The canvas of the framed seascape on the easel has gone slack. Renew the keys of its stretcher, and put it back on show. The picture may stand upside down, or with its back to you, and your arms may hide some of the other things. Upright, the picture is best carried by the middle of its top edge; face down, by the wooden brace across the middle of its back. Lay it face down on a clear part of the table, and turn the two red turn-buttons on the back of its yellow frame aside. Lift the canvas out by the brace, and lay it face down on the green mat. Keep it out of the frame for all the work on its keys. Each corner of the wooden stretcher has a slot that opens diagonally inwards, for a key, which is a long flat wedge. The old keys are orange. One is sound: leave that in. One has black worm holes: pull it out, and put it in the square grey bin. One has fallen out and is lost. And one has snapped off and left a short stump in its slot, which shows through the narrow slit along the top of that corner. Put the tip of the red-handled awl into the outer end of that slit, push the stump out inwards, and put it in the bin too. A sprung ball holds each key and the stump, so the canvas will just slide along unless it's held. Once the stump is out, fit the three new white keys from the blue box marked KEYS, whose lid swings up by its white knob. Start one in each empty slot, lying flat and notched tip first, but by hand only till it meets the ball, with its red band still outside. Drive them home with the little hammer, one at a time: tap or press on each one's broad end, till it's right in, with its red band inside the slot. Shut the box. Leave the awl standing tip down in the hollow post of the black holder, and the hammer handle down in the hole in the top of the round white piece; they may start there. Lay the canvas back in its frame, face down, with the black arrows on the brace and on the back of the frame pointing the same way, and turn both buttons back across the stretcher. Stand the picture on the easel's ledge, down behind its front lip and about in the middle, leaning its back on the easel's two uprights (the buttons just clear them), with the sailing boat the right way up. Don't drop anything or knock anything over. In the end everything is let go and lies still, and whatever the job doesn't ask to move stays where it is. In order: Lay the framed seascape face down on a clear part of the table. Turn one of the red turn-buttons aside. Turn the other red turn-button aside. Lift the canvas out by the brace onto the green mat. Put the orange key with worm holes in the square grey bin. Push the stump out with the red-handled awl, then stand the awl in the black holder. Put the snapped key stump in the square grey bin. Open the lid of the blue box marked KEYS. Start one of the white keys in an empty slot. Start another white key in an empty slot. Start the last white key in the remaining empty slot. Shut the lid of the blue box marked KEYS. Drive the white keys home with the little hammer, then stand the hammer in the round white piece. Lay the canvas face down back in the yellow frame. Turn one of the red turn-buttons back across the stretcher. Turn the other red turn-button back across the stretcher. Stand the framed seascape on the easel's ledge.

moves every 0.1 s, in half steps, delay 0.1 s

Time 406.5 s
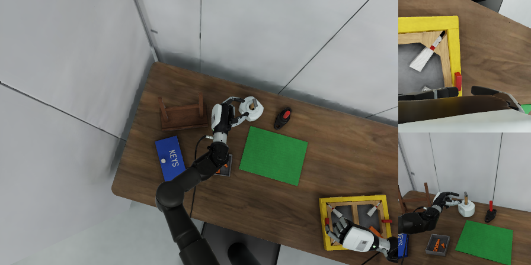C582 R622788204466593516406466497019e690737141 L541775316595502532468493595036e475738233

R502496503
R503494505
R502494506
R502494506
R502494506
R502494506
R502494506
R502494506
R500496504
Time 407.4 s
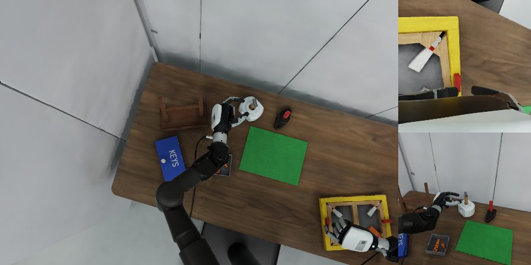C582 R622788204466593516406467496019e690736142 L541775316595502532468493595036e475738233

hold
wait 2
R504516502503500501500
R507530503504500502500
R506530501
R500530496e499500517
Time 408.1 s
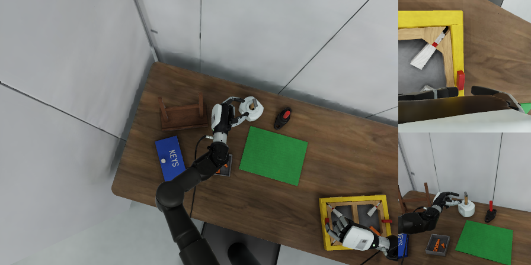C582 R623790206466592519406466496019e690737143 L541775316595502532468493595036e475738233

R498526497e501494521
R498522497
R497512502500500500488
R496508505501500502488
R497506502500500500485e500496514
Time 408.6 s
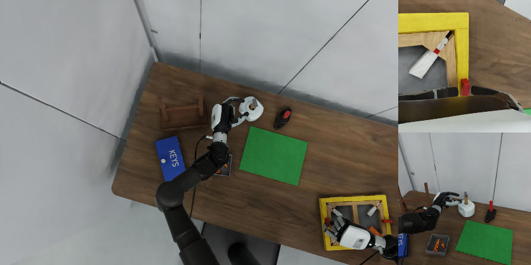C582 R623794205466592519406466496016e690738145 L541775316595502532468493595036e475738233

R497506499500500500490e501492513
R499504498
R501504497
R501504497
R502504499499514498497
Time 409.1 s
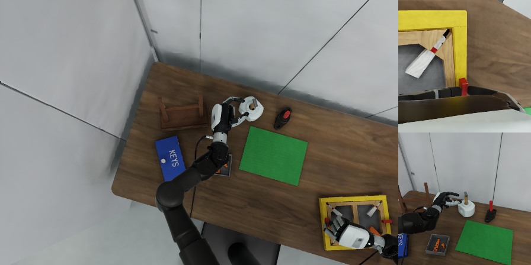C582 R623794206465592519406465496008e690737146 L541775316595502532468493595036e475738233

R503502498499526498497
R505504492497536499497
R504504491497540499497
R498504489497540499497
R495504489498540501497
